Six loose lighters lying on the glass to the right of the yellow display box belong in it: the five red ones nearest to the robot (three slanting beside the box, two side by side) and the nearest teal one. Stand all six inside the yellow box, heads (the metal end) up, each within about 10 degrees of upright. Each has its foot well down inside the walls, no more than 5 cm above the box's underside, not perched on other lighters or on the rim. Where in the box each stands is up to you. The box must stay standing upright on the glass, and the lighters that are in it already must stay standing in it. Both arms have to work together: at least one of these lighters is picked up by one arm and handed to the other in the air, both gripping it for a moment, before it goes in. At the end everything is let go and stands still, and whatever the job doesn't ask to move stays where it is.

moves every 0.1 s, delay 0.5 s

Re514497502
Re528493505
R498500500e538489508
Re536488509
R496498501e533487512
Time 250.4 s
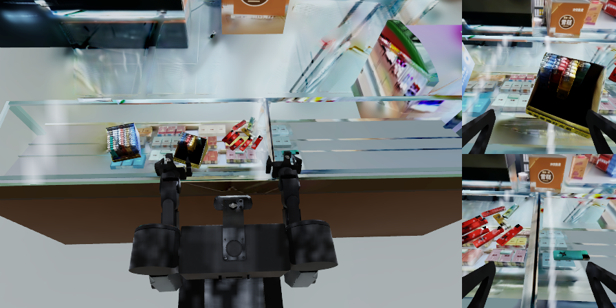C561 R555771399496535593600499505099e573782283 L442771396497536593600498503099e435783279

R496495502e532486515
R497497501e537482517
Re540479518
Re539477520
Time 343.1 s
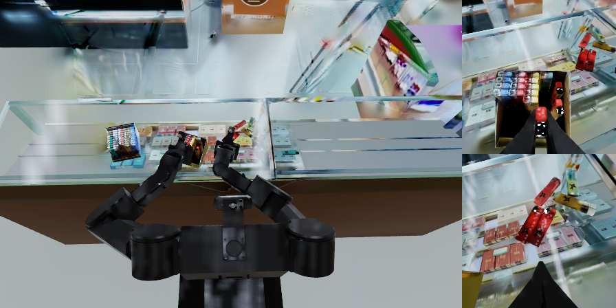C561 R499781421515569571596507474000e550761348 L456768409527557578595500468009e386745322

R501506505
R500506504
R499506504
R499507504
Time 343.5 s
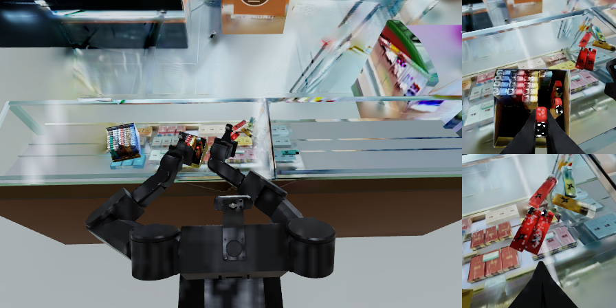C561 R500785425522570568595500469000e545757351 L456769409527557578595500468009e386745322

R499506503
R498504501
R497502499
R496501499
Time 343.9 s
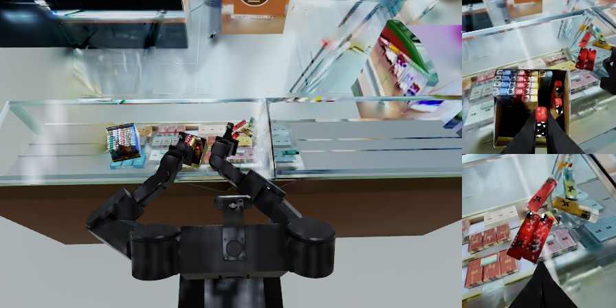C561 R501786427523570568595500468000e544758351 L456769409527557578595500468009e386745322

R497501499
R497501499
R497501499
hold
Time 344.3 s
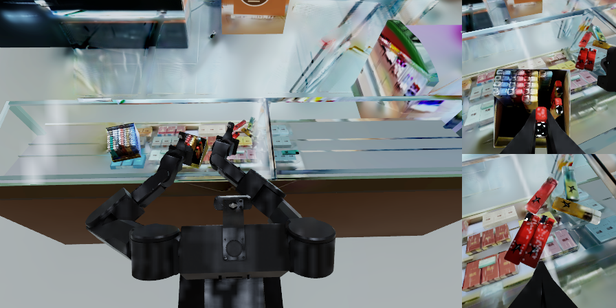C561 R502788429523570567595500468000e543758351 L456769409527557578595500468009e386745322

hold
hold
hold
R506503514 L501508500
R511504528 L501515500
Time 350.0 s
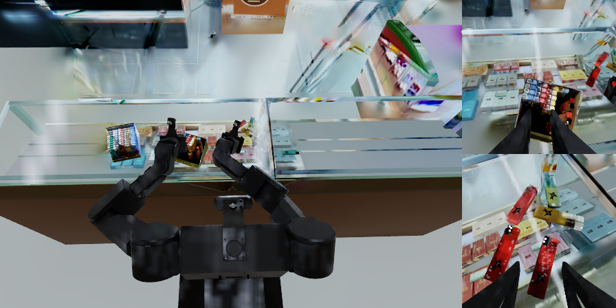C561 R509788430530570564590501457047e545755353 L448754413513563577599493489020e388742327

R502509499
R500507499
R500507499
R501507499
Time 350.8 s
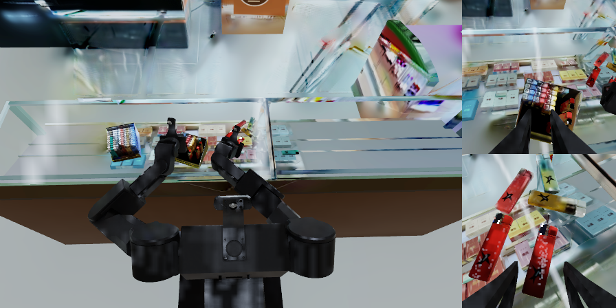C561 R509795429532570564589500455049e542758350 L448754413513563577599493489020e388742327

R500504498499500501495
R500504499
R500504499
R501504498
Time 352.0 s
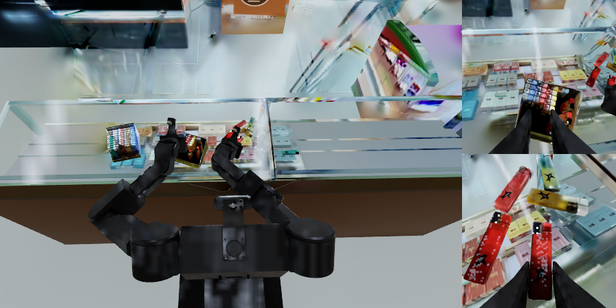C561 R509796429532569564589501455024e541759349 L448754413513563577599493489020e388742327

R500503499499500500491
R500503499499500500492
R500503499
R500503499
R498490499499499501490
R496477499500498501490
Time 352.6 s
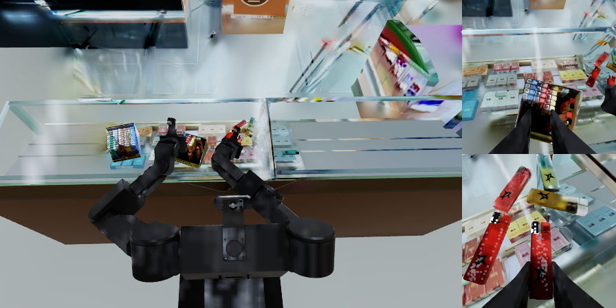C561 R509796429532569565589501455023e541759349 L448754413513563577599493489020e388742327

R496472501507492502490
R503471506514489503490
R506476501514488506490
R503484495512487508490
R503480497514487509490
R505477498514488509490
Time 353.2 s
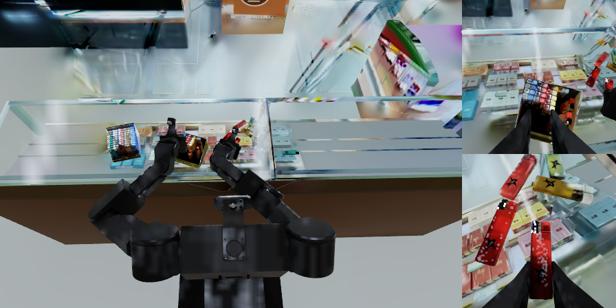C561 R505794426527573562591502458022e543759349 L448754413513563577599493489020e388742327

R506478498514488508490
R506479498514488507490
R507480497513488507490
R507480497513488507490
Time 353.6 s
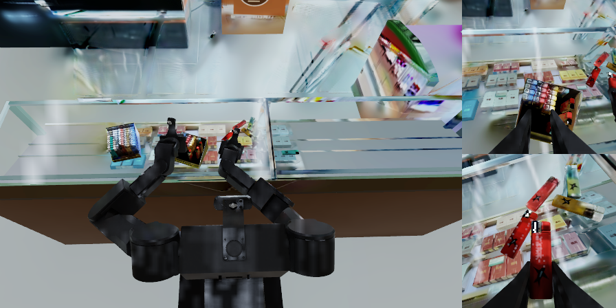C561 R504788426507563577596516478022e554765343 L448754413513563577599493489020e388742327

R508479498513489507490 L507501499497501498500
R509481498513489507490 L514501498495503496500
R508481498513489506490 L530499498493506493500
R510484498512490505490 L539499496491507491500
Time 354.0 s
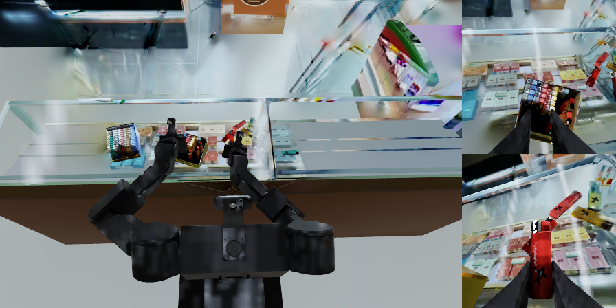C561 R502783424482549585595530503022e564770334 L448754413513563577599493489020e388742327

R509487500508494503490 L532498498494506493500
R509489501508494503490 L530499498493506493513
R504486499511490505490 L533502496490507492513
R511494502507495502490 L529498499494505493508
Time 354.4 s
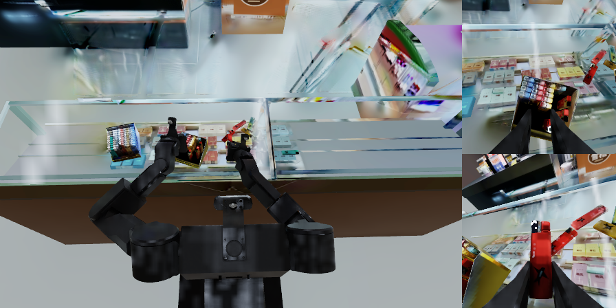C561 R500778421459531586588540527022e574771328 L450755412516567573599489488020e389742329

R514497504506495501490 L531498497493506493500
R507490501510491504490 L533501496490507492500
R509493504508495502490 L529499499494505493500
R510498505506494501490 L531499498494505493500
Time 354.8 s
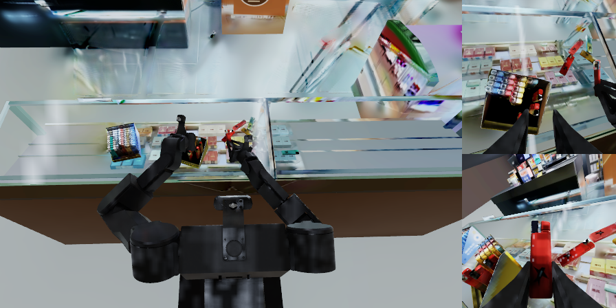C561 R499772419443515581578543546022e581770326 L462755411529572563596477482029e394744334

R505489502510490504490 L532501496490507492500
R509490507508495501490 L529498498493506493500
R508495506506495500490 L526498501495504494500
R503493501508492503490 L522502501494503495500e510495511
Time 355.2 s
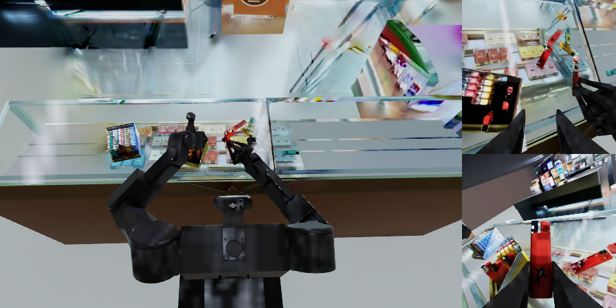C561 R499770416433502574568543560022e586768326 L474755410541575552591466477033e401745339

R505494505507494501490 L522502502495503495500e509493512
R507496507505497499490 L515502501498503499500
R506497506503499499490 L514507500497503499500
R505498505 L515507501498503500500
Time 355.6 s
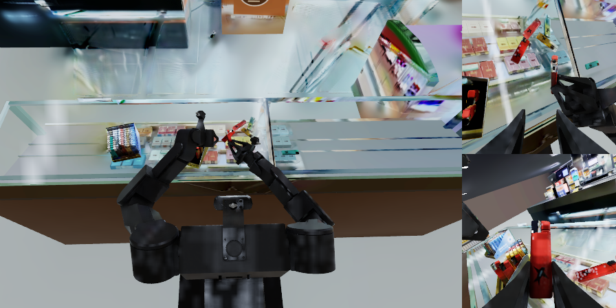C561 R500767415425490566557541571022e589766328 L485755409552575541586455474033e407747343

R504497505 L513506503
R503496505 L511505502
R503496504 L511506502498502499500
R504497504 L511506502e504495506
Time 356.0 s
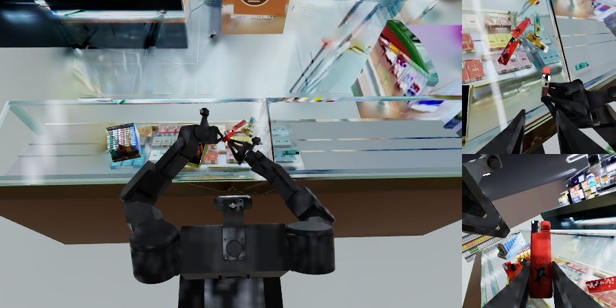C561 R500766414420482558548539578022e589764330 L490754411557574536582449475033e410745346

R503499502 L511505502e504495507
L507504500
L505504498
L506504496
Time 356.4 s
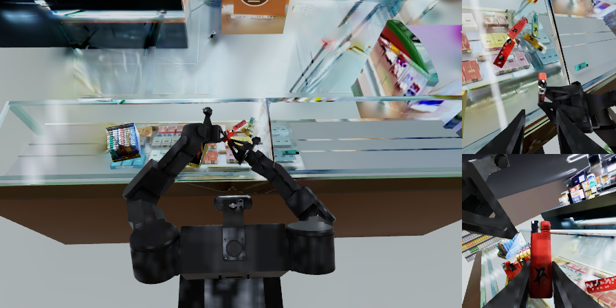C561 R500766415420482558548538579022e590764331 L492755413557574535582449475033e412745348

L506503496
L506503496
L505502497
L504501498
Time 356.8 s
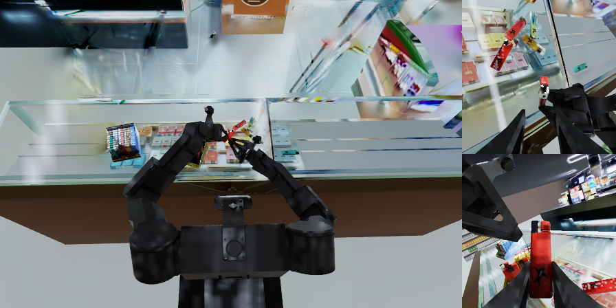C561 R501765415420482558549538579022e590763331 L494756415558574534582448475033e413744350

L502501499
hold
hold
hold
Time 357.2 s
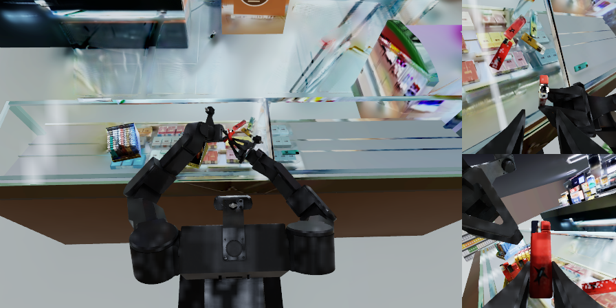C561 R501765416420482558549537579022e590763331 L495757414558574533582448475033e413744350

L507506509
L514511519
L513511517499499500493
L507507512499499500493
L500504508500499501489
L500502506500499501494
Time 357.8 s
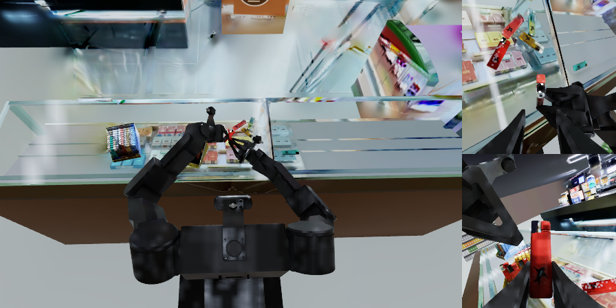C561 R501765416420482558549537579022e590763332 L496757415558574533581448474033e414744350

L501499503500500500477
L501499502500500500480
L500498501500500500491
L500498501501500500491
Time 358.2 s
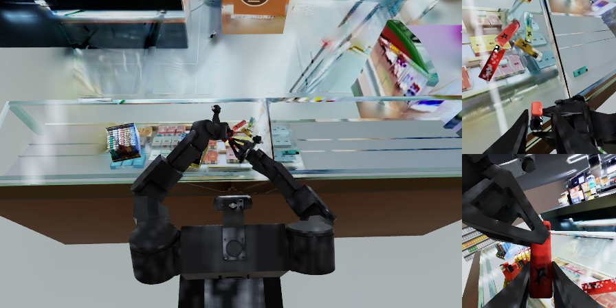C561 R501765416420482558549537579022e590763332 L500761420559574533581447474025e419744353

L500498501501500500491
hold
L500498500
R499499499500500500521 L500498500
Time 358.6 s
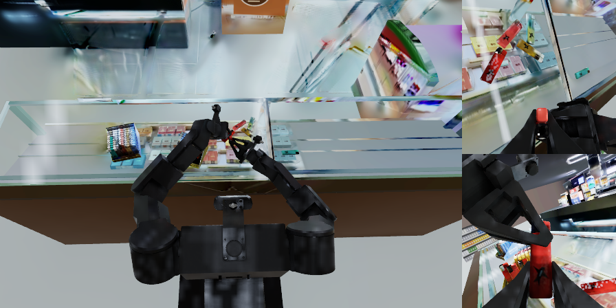C561 R501765416420482558549537579022e590763331 L500761421558574533581448474009e420744353

R499499499500500500521 L500498500
R498499499500500500514
hold
hold
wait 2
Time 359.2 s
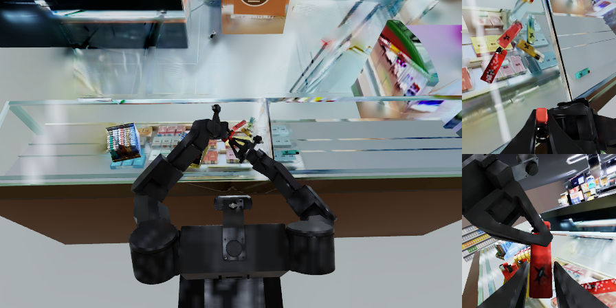C561 R501765416420482558549537579034e590763332 L500761421558574533581448474009e420744353

R510503491499501499500 L493491503501500501492
R520506483499502498500 L487483505503499502492
R518507487496505496500 L474483503508498504492
R511509497492509494500 L461491497512498507492
R499496499496507497500 L459500494510497507492
R494492499496506498500 L463505488508498507492
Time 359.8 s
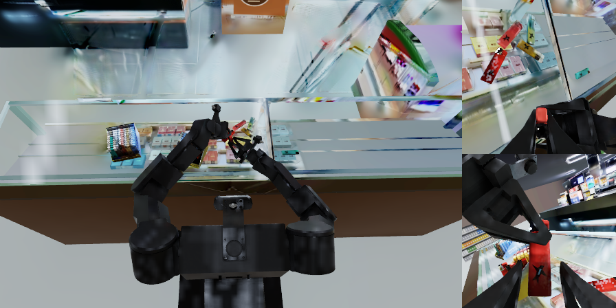C561 R501765416421483558550537578041e591763331 L500761421558574533581448474009e419743353

R492499502493508496500 L466506485510499507491
R489498500495507497500 L465504486510499507491e471506475
R487496499495507497500 L460505487509498508491e470505473
R490499501493508496500 L463503487510498506491
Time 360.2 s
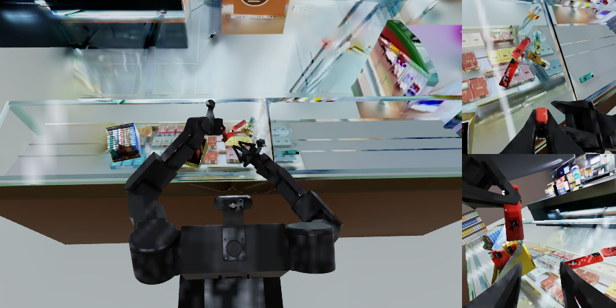C561 R507770414425495566560538571041e595764326 L491754422553573543585456470009e413740352

R489499500494506497500 L462498489511497506491
R488499500494507496500 L459499489510497507491
R489501501493508495500 L460499489511498507492
R484497500495506497500 L461500488510497506491
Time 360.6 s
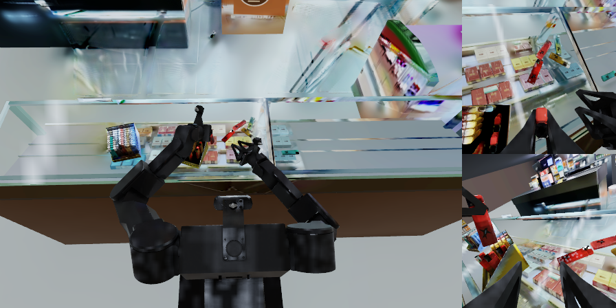C561 R506771416434508575572538559041e592766325 L479755418544572554590470467009e402741344

R484499501493508495500 L460505489510497506491
R486501504491510493500 L462508489511498507492
R484493503496504498500 L472509491505497505492
R484494504496505497500 L484516495501498503492
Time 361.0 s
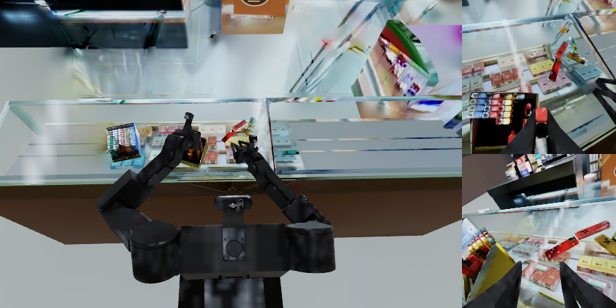C561 R506774418447523582583536543041e586768326 L466755415536566566592484465009e392740334

R493504506491511492500 L493522499
R482501507490510493500 L493537499
R480503507490510492500 L492545501498498501492e506518488
R486507508490511491460 L495530501e506514492
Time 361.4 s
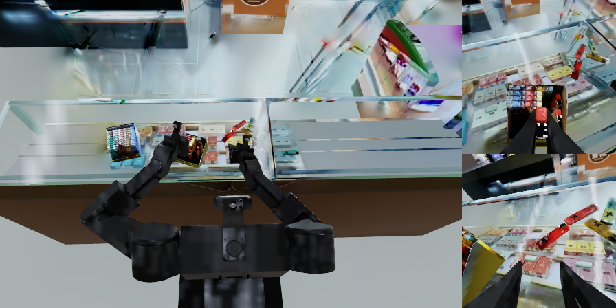C561 R503777418462538584591532527041e577770329 L452757411528559576594498467009e383739324

R489509509489512490460 L499518498497499500492
R489508509489512490475 L496502501
R487507510490511490495 L495500502
R491511512491510491500e470475526 L495500502
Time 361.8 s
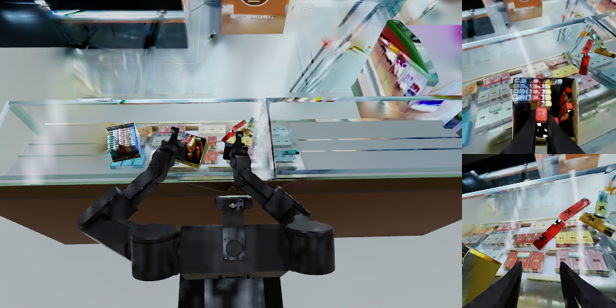C561 R500778420480552583597524509041e567768337 L450764411527555579594501467009e382740320

R495514515493508492500e474479520 L495500502
R500510511496504494500 L495500502
R502510508498502497500 L496500501
R501509508 L497500500
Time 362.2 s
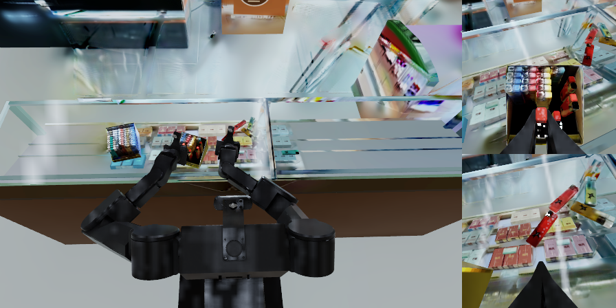C561 R497780422502566575599511488000e554761347 L451770410528558577594500466009e384744318

R500508507
R500506506
R500506506
R500506506
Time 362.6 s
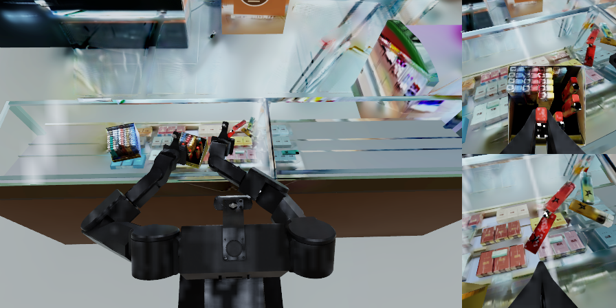C561 R496784427515570570598501479000e546755354 L450770411527558577594500467009e384744318

R499506505
R499505504e496494505
R499503502e497494505
R501497504
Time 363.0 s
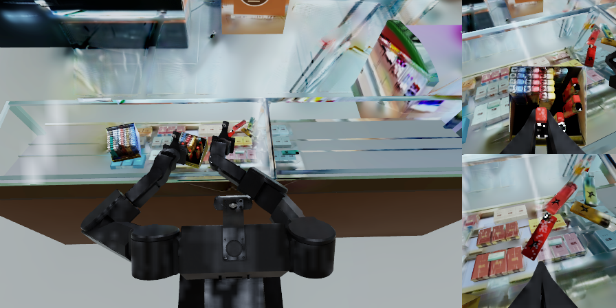C561 R496786430515570570598499479000e545755354 L450770411527557577594500467009e384744318

R501498503
R501499502
R502499502
R502499503
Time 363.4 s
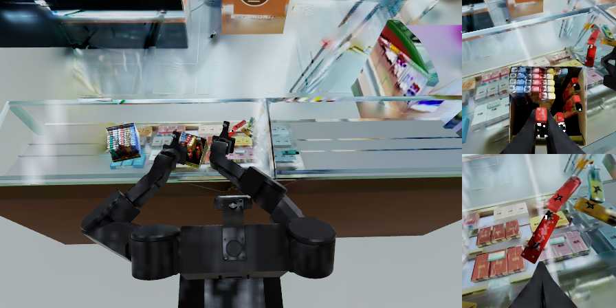C561 R496789431514572568598501478000e544754354 L450770411527557577594500467009e384744318

R501499502
hold
hold
hold
R501501515499504500540 L499510502
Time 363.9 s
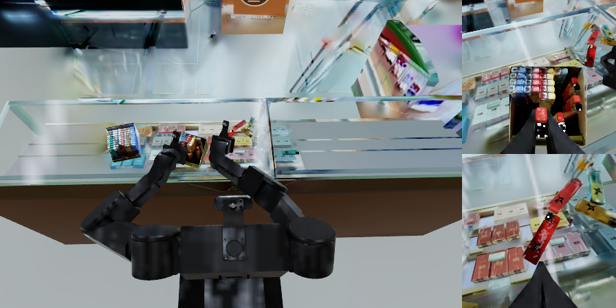C561 R496789431515571569598501478000e544754354 L450770411527557577594500467009e384744318

R502502530499508500540 L499519503
R500506522498507501540 L497527502
R501512506497503501526 L499530499497499500492
R504518498497501501513 L503525499
R506520496497502501505 L505522498
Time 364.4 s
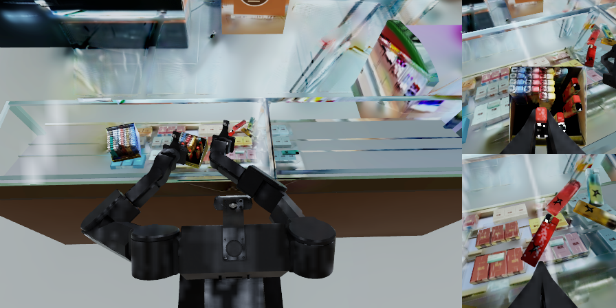C561 R497789433516570569597500478005e543753355 L450770411527557578594501467009e384744318

R502518495497501502500e502501500 L505518497
R499516495497500502500e501499501 L505517496
R502507499 L506514496
R502509497 L506512495
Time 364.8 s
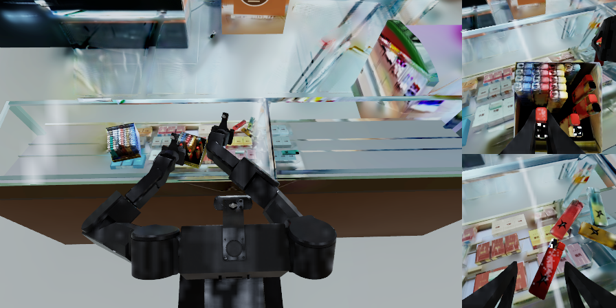C561 R497787442520569570596500473052e537748358 L447775413526556579595501468009e384745317

R501509497 L506510495498501500514
R502508497 L506509496498501500513
R502508498499501501481 L505507496498501500511
R502508498499501501481 L503504496
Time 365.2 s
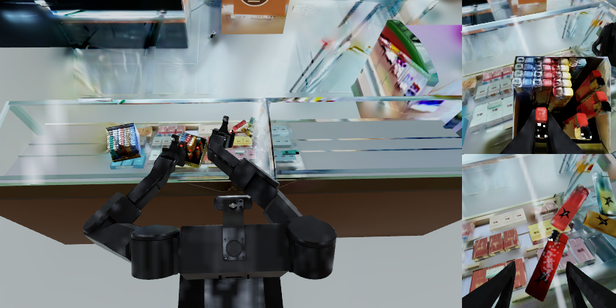C561 R496793440519571568596501472054e536748358 L447779413525556579595501469009e385746317

R502508497498501501486e502497503 L501498496
R500506497e502496503 L500492496
R501504498499500499492 L501485496
R504503499499501500494 L500479495
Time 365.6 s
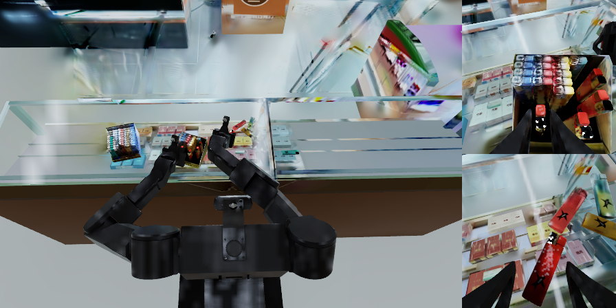C561 R497793441520570569596500472050e536748358 L447779413525556579595501469020e385746317

R503504498499501500492 L498473495
R502503498499500500495 L496466497
R501502499499500500491 L500464498502501498500
R502501500500500500491 L503467498500501498500e497496501
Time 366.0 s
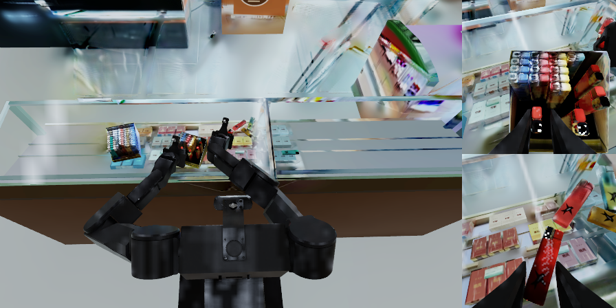C561 R496795440519571568596501473030e536748358 L448780412526558577595501468020e385746317

R501489499501499501492 L508473498498501498500e502499505
R500475498502498502490e517491509 L514474500499501496500
R500472498507493504490e532501503 L523479500497503494500
R497470498513487506490 L529483500494503493500
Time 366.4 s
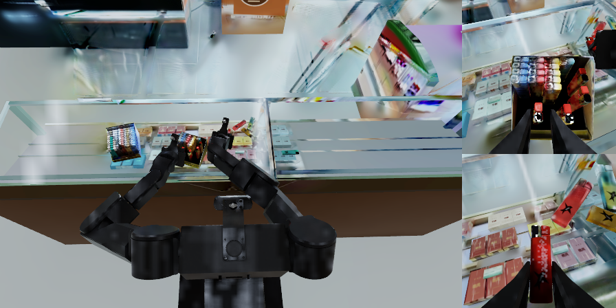C561 R496795440519571568596500472023e536747358 L448772409526559576595500468020e383744317

R495480490512486511490 L530485502493502493500
R496490483510485511490 L532485501494503493500
R499489484511486511490 L532488500493503493500
R500483486512487512490 L531490500492503493500
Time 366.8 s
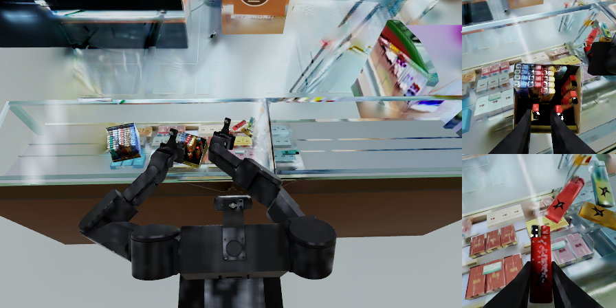C561 R498792438518572568596502473022e541748359 L449765408527563573595496468020e383743319

R500484485511487512490 L530490502493503493500
R501485485511487511490 L529491502492502494500
R504485486511487510490 L526493502491501494500
R504485487511487510490 L529492502492503494500e523506518
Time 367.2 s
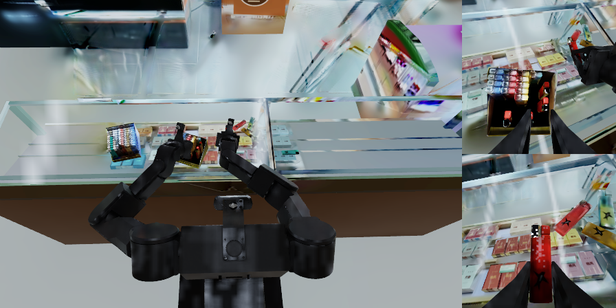C561 R498785436496559580599515494022e556754354 L459762408535568565593484468020e389745325

R505486487511488510490 L529494501491503494513
R505487487510488510490 L528493503491501493513
R506488487510488510490 L525490505492501494508
R507487488510489509490 L525490504492501494500
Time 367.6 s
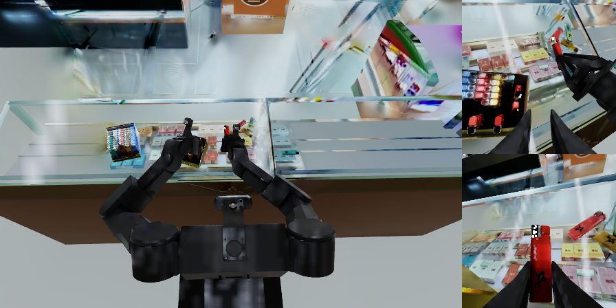C561 R497780431471543585594529518022e570760346 L470758408543572555590471468020e395746332

R507489488510489509490 L525492505493501494500
R506490489510489509490 L524493505494501494500e514492517
R508498496505494504490 L514495505496500496500e505489513
R510501498504495503490 L508498508499501500500
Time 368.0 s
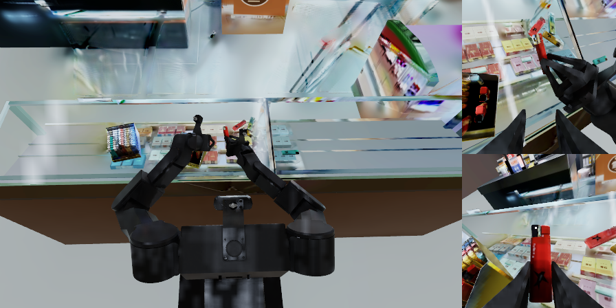C561 R497774426448523582583537542022e582762339 L481757407550575543586460469032e404748339

R506496495506493506490 L509503506497501500500
R507497497505494505490 L512504506497501500500
R506501501502498502490 L511500502
R505501500502498502490 L508501502
